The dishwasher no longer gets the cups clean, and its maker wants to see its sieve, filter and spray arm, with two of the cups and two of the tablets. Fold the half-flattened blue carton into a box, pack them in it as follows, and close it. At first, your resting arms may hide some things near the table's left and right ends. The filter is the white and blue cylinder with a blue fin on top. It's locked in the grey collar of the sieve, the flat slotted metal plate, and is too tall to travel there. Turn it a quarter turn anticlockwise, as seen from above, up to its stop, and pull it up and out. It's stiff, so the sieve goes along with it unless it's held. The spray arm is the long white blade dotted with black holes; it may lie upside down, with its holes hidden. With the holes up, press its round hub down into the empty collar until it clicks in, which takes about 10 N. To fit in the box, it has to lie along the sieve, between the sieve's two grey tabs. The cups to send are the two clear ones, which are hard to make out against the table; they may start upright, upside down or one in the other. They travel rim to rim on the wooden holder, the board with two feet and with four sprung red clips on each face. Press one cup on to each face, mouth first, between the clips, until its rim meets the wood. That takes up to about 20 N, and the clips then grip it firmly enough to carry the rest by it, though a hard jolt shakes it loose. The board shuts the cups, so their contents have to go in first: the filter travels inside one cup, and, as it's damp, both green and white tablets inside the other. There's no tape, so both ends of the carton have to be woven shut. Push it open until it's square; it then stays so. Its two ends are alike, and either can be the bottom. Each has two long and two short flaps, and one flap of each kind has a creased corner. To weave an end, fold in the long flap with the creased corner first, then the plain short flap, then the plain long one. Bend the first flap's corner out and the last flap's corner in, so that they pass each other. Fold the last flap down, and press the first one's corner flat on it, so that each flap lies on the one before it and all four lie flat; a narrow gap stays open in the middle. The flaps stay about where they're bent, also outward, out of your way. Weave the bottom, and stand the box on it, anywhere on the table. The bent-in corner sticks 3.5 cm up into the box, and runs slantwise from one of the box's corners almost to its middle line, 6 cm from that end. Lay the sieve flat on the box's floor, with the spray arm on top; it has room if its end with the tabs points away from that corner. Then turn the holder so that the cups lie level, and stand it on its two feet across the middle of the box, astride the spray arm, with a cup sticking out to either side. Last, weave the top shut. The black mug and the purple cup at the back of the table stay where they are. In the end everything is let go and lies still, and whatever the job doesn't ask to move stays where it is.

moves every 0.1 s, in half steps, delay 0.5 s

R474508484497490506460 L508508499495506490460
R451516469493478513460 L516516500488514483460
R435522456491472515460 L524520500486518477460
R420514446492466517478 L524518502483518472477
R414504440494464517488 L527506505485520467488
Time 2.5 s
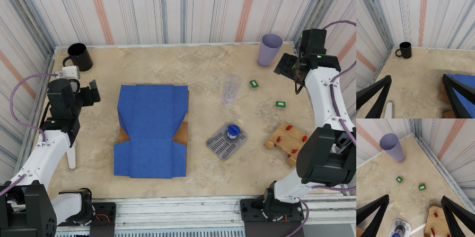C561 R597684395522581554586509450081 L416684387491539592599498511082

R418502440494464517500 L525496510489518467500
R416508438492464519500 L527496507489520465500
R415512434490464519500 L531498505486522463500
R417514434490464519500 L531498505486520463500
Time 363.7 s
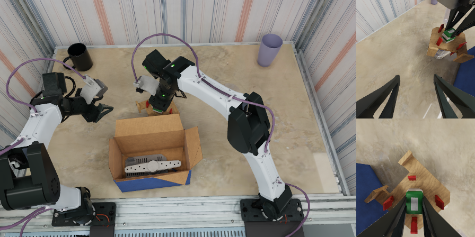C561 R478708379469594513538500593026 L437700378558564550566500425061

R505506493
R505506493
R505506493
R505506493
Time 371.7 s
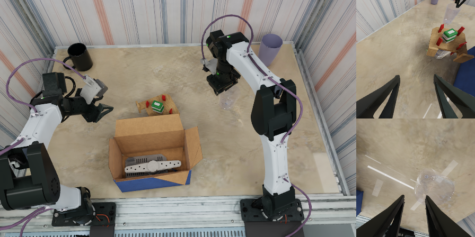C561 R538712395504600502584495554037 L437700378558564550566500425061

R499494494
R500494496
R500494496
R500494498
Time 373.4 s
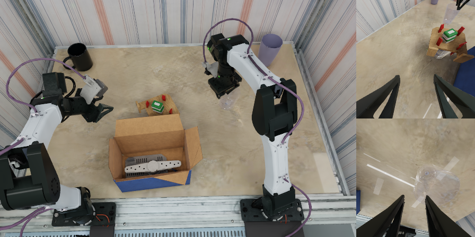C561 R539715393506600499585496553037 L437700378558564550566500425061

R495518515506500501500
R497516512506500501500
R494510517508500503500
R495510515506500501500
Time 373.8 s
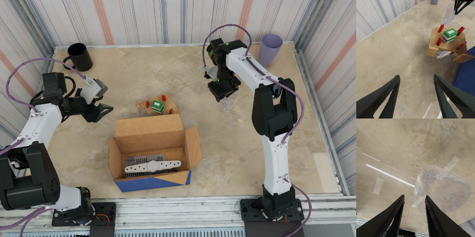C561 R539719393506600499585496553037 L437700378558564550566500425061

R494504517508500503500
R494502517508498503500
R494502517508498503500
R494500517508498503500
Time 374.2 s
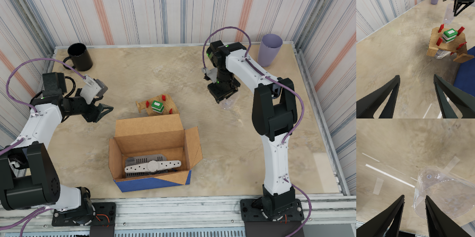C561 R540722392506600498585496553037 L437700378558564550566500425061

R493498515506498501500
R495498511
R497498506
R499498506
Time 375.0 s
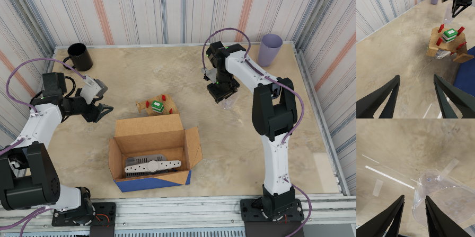C561 R539723394505600501585495553037 L437700378558564550566500425061

R498498504
R498498502
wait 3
R500502500500500500462 L515502511491500489531
R500502500500500500462 L530502519482500478531
R500502500500500500485 L539504530473498467516
R500502498500500500494 L550500535468498459500
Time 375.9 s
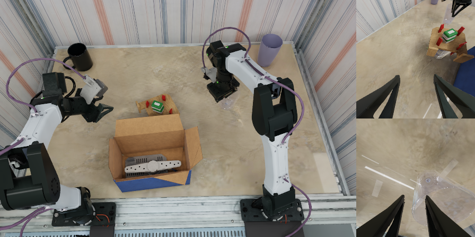C561 R539722394505600502584495553037 L437700378558564550566500425061

R500502498500500500494 L552496537465496455500
R500502498500500500494 L554496537465496455500
R502502500 L552494537465496455500
L552494539465496455500
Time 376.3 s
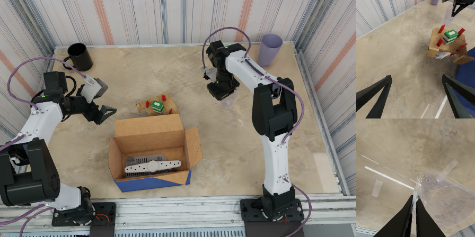C561 R539722394505600502584495553007 L439702381563563546566488426091

R503484492496500498494 L550492543467496455500
R506466483492500499494 L553492545467496455500
R503450486494500501494 L553490545469496455500
R497440488494500505494 L551490545469496455500
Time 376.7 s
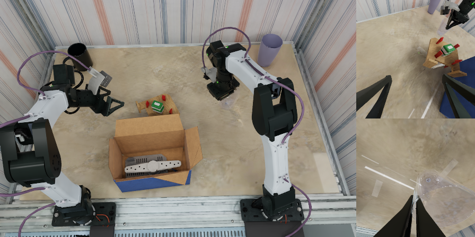C561 R539722394505600502584495553007 L445703385572558538564466430091

R485450495499498514494 L549488547471498455500
R476458500502496522494 L549488549471498455500
R462470504505492534494 L549486551474500456500
R451468511508490545494 L549486551476500456500
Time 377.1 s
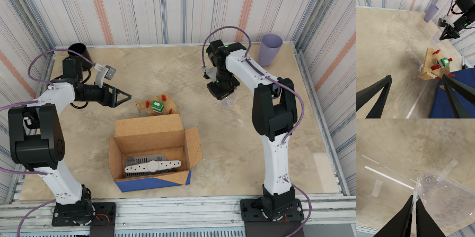C561 R539719395505600502584495553007 L452705391581549531557443440091

R443468518513488555494 L547484550478500460500
R439472518514486559494 L545484548480500462500
R435476518514484563494 L540486542480500464500
R432474523516482565494 L536488539481500468500
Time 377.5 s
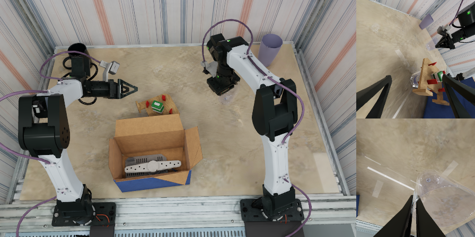C561 R537715395500600503584498555007 L459706397589537527545425453091

R430468525519480566494 L533492531481500470500
R428462527521480568494 L531496525481500472500
R428456525523480568494 L530500521481500474500
R430454523523480568494 L528504517481500474500
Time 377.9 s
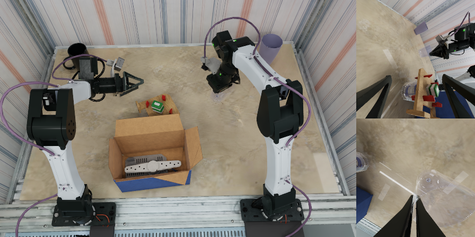C561 R531713397478597507580514559007 L465706403594524525532412464091

R432452521523478566494 L528514515473498474500
R434448523525478566494 L527520513469498475500
R436446522525478568494 L530524515463498475500
R438448520525478568494 L530524521461496474500
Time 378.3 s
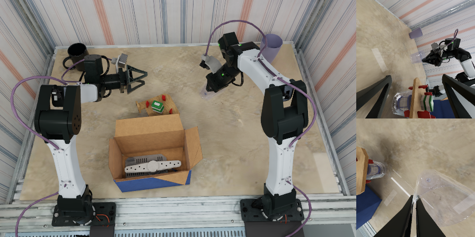C561 R523713400453588510570530565007 L470704408596513525520406473091

R439450518525476568494 L522512520474496480500
R441452518525476568494 L512496519489494487500
R445456517523476566494 L504486516499494492500
R449466515520476564494 L502486516506494495500
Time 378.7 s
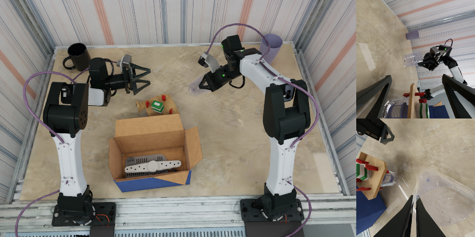C561 R516711402432573512556541572007 L473708410597506523509401488091

R455480512516478559494 L502492516506494497500
R461490508513478553494 L502496516506494497500
R464492504511478547494 L501500514504494498500
R466488501512478543494 L501506510
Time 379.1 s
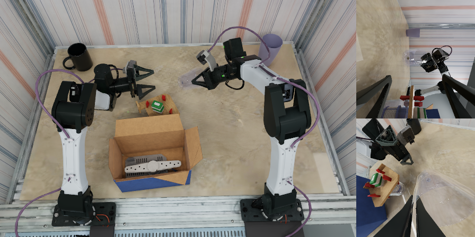C561 R509705405415551513539544581007 L476710410598502522502400503091

R470488497512480539494 L503508506
R473490493510480535494 L502506502
R475494488509480531494
R474498484509480529494
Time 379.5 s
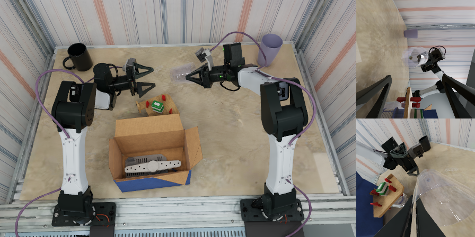C561 R503704408405530512525545586007 L476708412597500523500400500091

R478506482502482524494
R480516480496484517494
R484522479489486513494
R486526481487486509494
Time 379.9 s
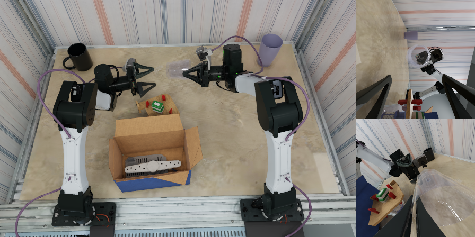C561 R501701411402515510516544588007 L476709412597500525500400500091

R488528481489488507494
R490526481492488505494
R492520483496490504494
R492520481500490504494
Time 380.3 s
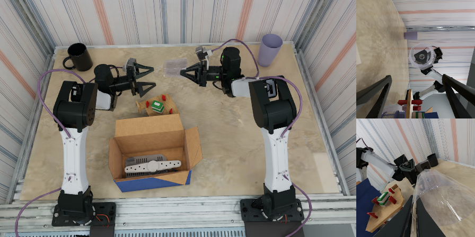C561 R498701411401506508510545589007 L476709412597500525500400500091

R492522483500490502494
R492526481498490502494
R494526482498490500494
R497516488498494500494
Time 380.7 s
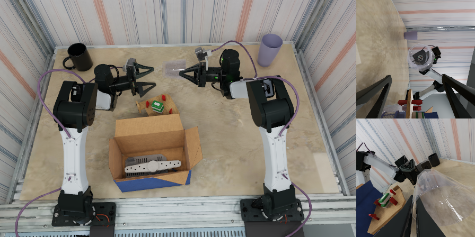C561 R498701411400504507508549587007 L476709412597500525500400500091

R499504494
hold
hold
hold
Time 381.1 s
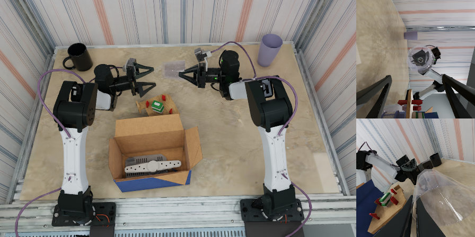C561 R497704409400503504505550586007 L476709412597500525500400500091

hold
L511500507
L521502512498498500500
L536502517
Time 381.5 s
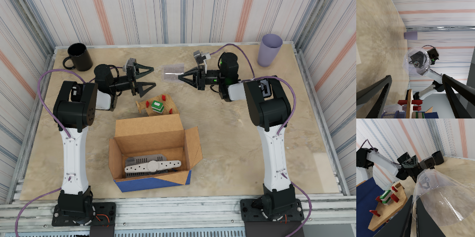C561 R497704408400503502503550587007 L476709412597500525500400500091

L546506518
L546508518494496501500
L540510516494496503500
L534510515494494503500
L528508515496494502500
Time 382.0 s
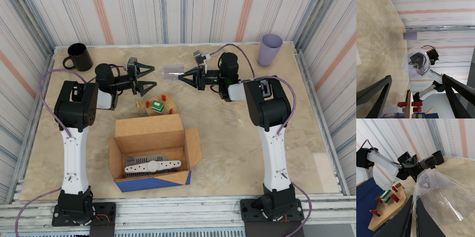C561 R497704408400503502503550587007 L479708413597499524500400499091

L521508514496494502500
L513510511
L511510511
L513508509500498502500
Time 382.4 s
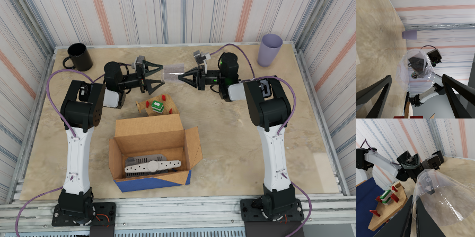C561 R497704408400503502503550587007 L486708415597499523499400499091

L517506508
L521506506
L517506504
L511506505
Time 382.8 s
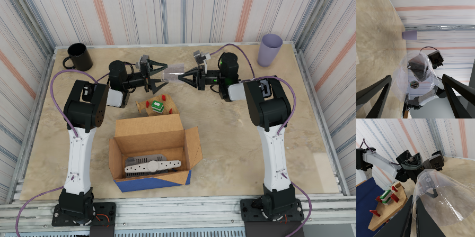C561 R497704408400503502503550587007 L489708416597500524500400500091

L503508506
L501508506
L501508506
L501508506
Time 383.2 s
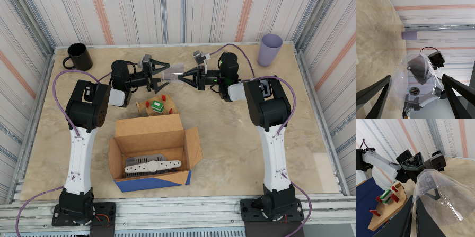C561 R497705408400503502503550586007 L492708416597499523499400500091

L501506506
L500504504
hold
hold
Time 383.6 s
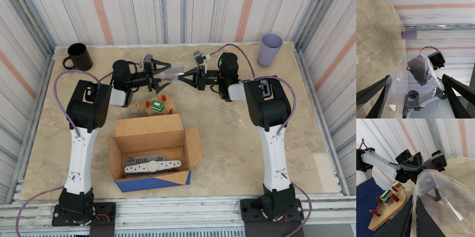C561 R497705408400503502503550586007 L492708416597500524499400500091

hold
hold
L502498498500502500460
L500498498500502500460
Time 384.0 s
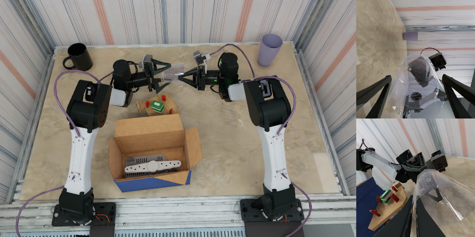C561 R497705408400503502503550586007 L492709417597501525500400500091

L500500498500502500479
L500498498500502500480
L500498498500502500480
hold
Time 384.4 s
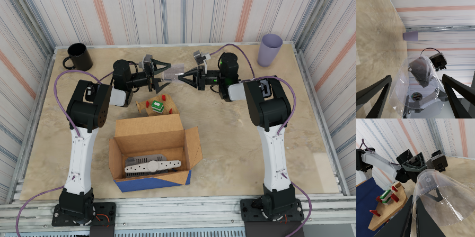C561 R497705408400503502503551586007 L492709417597501525501400500072

hold
hold
hold
R500498500502500500528
R500498500502500500528
R500498500502500500520
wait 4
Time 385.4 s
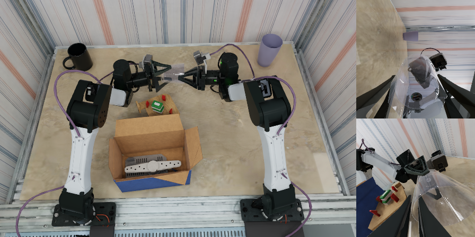C561 R497705408400503502503550586033 L492710417597501525501400501072

hold
R516498496498498500500
R530498495
R528498495
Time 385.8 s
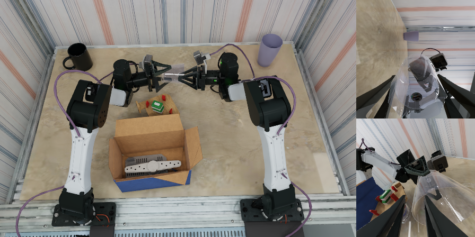C561 R497705408400503502503550587033 L492710417597501525501400501072

R534496497
R536496498
R536498496
R532498495
R528498495
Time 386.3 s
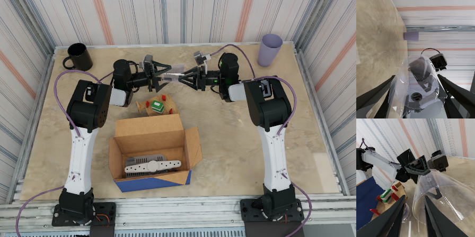C561 R498705408400504502504550586033 L492710417597501524501400501072

R525498493
R525498493
R527500493
R522500494
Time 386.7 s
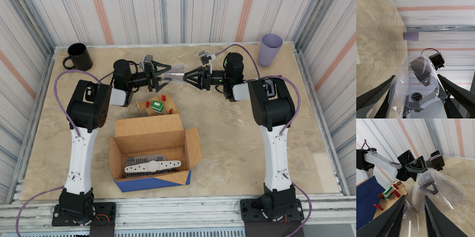C561 R503705409400503503504550586033 L492710417597501524501400501072

R516500494
R509500493
R507500493
R508500495
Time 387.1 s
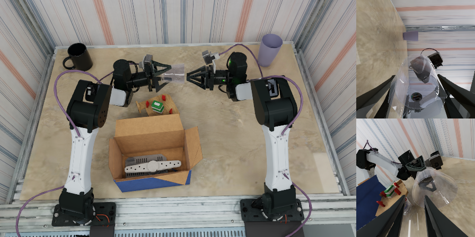C561 R506704409400503503504550587033 L492709417597501524501400500072

R508500495
R508500495
R506500497
hold
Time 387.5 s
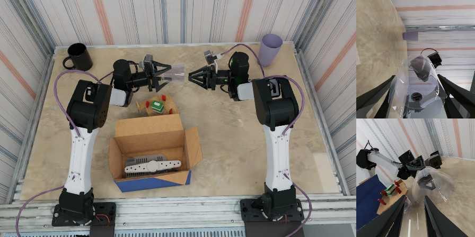C561 R507704409400503503504550587033 L492709417597501524501400500072

hold
hold
hold
hold
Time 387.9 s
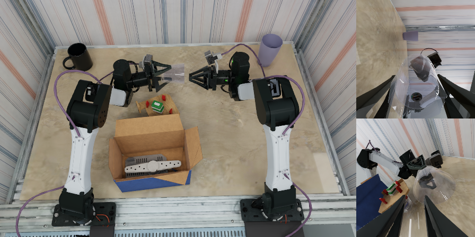C561 R507704408400503501503550586033 L492709417597501524501400500072

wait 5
L487500495
L475498490502502500490
L473500489496500502490
L471502491490496505490
L475494494489492509490
L483480496491490511490
L490466497488486519490
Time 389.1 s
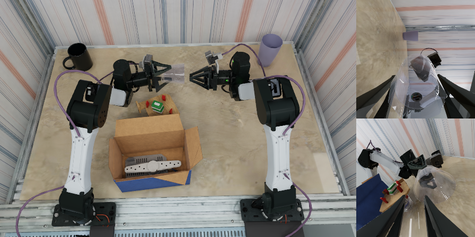C561 R508704408400503501502550586033 L492709416597501523501400500072

L494460497484482526490
L496456496485480530490
L497460492485478534490
L499468486486478538490
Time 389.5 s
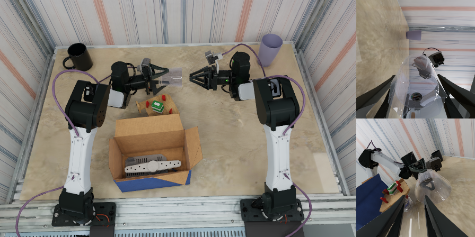C561 R508704408400503501502550586033 L490713415597505524503400506072

L502470482484480540490
L500462482486480540490
L499450486490480541490
L494440484492480543490
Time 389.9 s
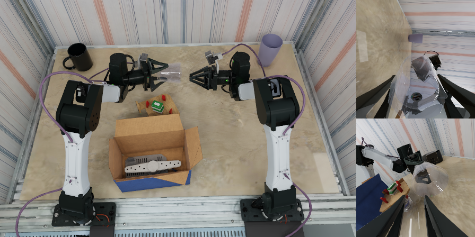C561 R508704408400503501502550586033 L489704416594516531513401510072

L494436478492482543490
L489442469492486545490
L484448459491488547490
L479456452489492551490
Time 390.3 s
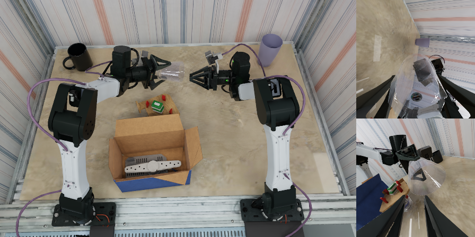C561 R508704408400503501502550586033 L490701414586534537529406519072

L474460444489494553490
L469464433492498557490
L462468423492502559490
L458470420492508559490
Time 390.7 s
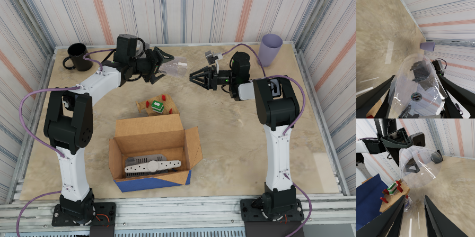C561 R508704408400503501502550586033 L491692412574552542546415524072

L456472418494512559490
L452478416496514559490
L449486413494514561490
L447486411494514561490
